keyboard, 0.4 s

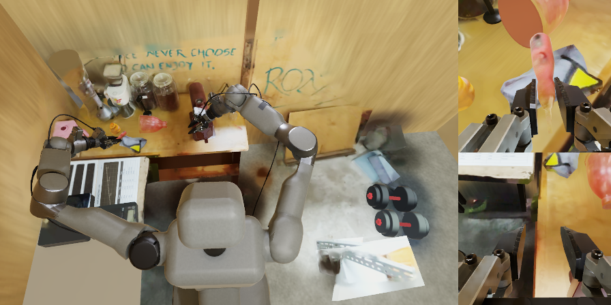R -177 1026 720, -71 70 -8, -12 0 99, 37. L -558 1134 732, 51 66 55, 74 -1 -67, 17. Camera 1235, 1 87 50, 100 -1 0

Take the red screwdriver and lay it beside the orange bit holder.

R> d17 r4 s5 z2 L> a54 f14 w2 q10 x17
